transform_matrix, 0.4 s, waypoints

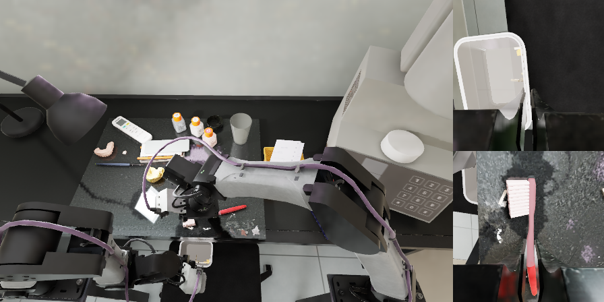R 182 22 18, -2 31 -95, 98 20 4, 9. L 68 73 -117, 17 -64 -74, -95 9 -30, 6. Camera -51 -62 663, 58 4 -81, 4 -100 -2
right matrix: -0.200 0.979 -0.025 0.182 0.930 0.198 0.311 0.022 0.309 0.039 -0.950 0.018; gripper: 0.009
left matrix: -0.264 -0.949 0.174 0.068 -0.759 0.093 -0.645 0.073 0.596 -0.302 -0.744 -0.117; gripper: 0.006

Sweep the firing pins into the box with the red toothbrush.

right matrix: -0.252 0.964 -0.081 0.137 0.915 0.264 0.306 0.014 0.316 0.003 -0.949 0.022; gripper: 0.000
left gripper: 0.000
